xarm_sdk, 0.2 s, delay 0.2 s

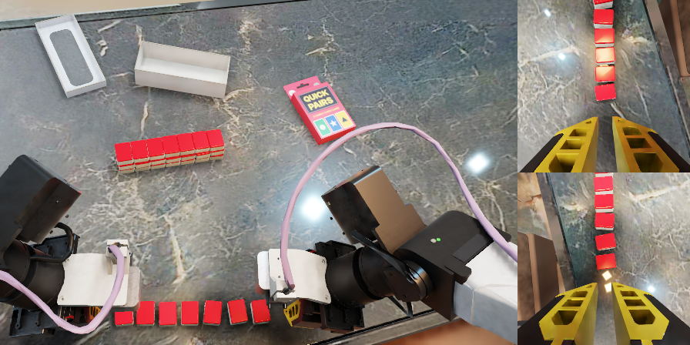R 150 -145 65, 1 45 -89, 100 -4 -1, 14. L 163 95 63, -2 -46 -89, -100 5 0, 14. Camera 3 15 693, 45 -18 -87, -9 -98 16
right.set_servo_cartesian([150.3, -144.6, 64.8, -179.3, -26.8, 87.4])
right.set_gripper_position(130)
left.set_servo_cartesian([162.5, 95.4, 62.7, 179.8, -27.7, -92.5])
left.set_gripper_position(127)

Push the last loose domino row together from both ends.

right.set_servo_cartesian([151.8, -144.6, 37.5, -179.0, -26.9, 87.4])
right.set_gripper_position(123)
left.set_servo_cartesian([161.9, 94.2, 36.6, 179.6, -27.8, -92.5])
left.set_gripper_position(124)
